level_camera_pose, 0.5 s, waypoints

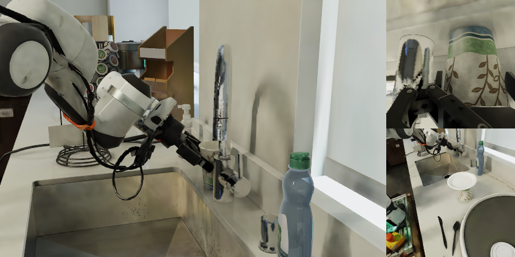R 49 354 1057, 79 62 -4, 5 0 100, 78. Camera 416, 0 24 97, 100 0 0
R512588514579562496505500600078

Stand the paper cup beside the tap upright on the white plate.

R513576514578562496505500600078
